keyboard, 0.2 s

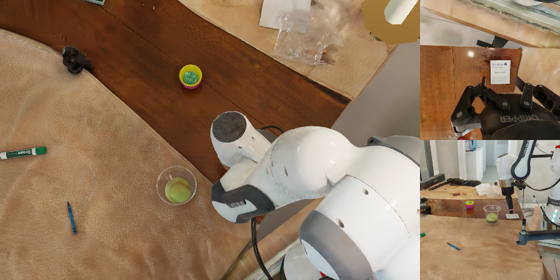R 91 1352 294, 17 98 -8, -58 3 -82, 82. Camera 1393, 0 96 28, 100 0 0

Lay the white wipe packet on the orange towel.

> d2 f6 s2 x1
